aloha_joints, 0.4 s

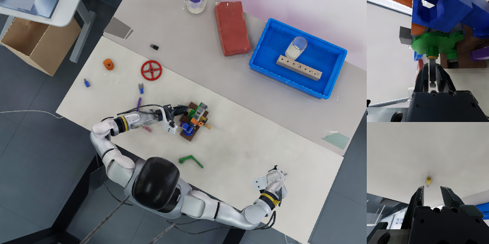R joints -24 -86 32 28 -49 -47 35, 231 -409 48, 24 -24 -94, 74 68 1, 33. L joints -37 56 -59 -1 23 -9 5, 325 38 77, 62 -73 -27, -33 7 -94, 12. Camera 49 -72 1468, 16 7 -98, 40 -91 0
[-0.654, 0.970, -1.028, -0.017, 0.393, -0.152, 0.082, 0.15, -0.415, -1.509, 0.564, 0.496, -0.850, -0.820, 0.620, 0.41]

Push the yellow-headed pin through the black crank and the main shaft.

[-0.654, 0.970, -1.028, -0.017, 0.393, -0.152, 0.082, 0.00, -0.405, -1.520, 0.564, 0.502, -0.851, -0.808, 0.620, 0.40]
